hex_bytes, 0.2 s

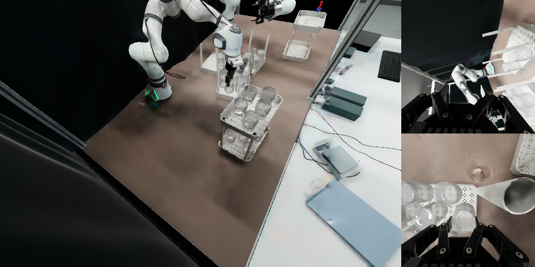R 152 742 954, -1 100 0, -43 0 -90, 59. L 349 492 1428, -96 -3 -28, 5 97 -25, 88. Camera 861, -6 82 57, 100 7 0

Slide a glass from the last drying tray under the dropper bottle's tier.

7FD7FE5D1800800800C77800800800800800800000
